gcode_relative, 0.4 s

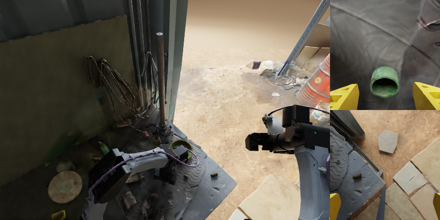R 275 -355 299, 45 0 -89, -2 -100 -1, 93. L 225 24 29, -2 2 -100, -25 -97 -2, 51. Camera -95 25 867, 69 2 -73, 4 -100 2

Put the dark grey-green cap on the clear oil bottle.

T2 G91 G1 X-0.3 Y-0.1 Z0.8 A0.0 B-0.3 C0.1 S50.2
